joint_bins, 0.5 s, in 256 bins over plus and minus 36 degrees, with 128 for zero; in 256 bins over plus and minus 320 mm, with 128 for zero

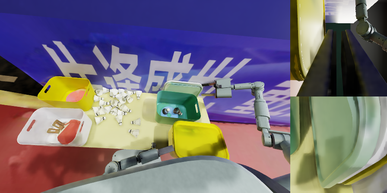R joints 133 -40 -81 -47 90 94 -102, 550 -625 210, 42 66 -62, 89 -43 14, 88. L joints -76 -95 148 -106 -60 33 -2, 181 -200 242, 9 -100 1, -1 1 100, 3. Base. Head -11 58. Camera 170 -13 850, 51 -15 -85, -18 -98 6

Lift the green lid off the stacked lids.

124 127 128 124 129 126 130 255 128 128 128 128 128 128 128 9 128 128 128 128 128
